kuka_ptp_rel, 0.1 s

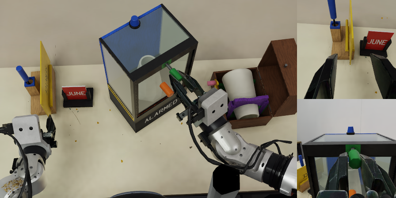R joints -70 -86 76 -35 76 -31 -26, 332 -82 274, 83 54 17, 54 -84 0, 13. L joints -9 57 12 -38 -86 47 50, 313 226 129, 91 8 -41, 9 -100 1, 40. Camera -9 2 875, 44 -4 -90, -5 -100 1

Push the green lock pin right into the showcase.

R: PTP_REL {A1 -0.52, A2 1.30, A3 -0.09, A4 1.25, A5 0.24, A6 0.53, A7 0.08}
R: GRIP(0.0)
L: GRIP(40.4)
